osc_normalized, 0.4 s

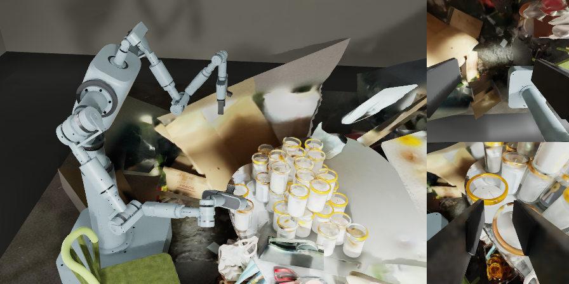R 577 -306 145, 31 75 -58, 94 -34 6, 35. L 457 401 161, 0 -3 -100, -2 -100 3, 88. Camera 615 -1624 1325, -8 82 -56, 100 10 0

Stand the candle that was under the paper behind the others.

[0.053, 0.189, 0.016, -0.003, 0.016, -0.019, 0.19, 0.000, 0.000, 0.000, 0.000, 0.000, 0.000, -0.99]
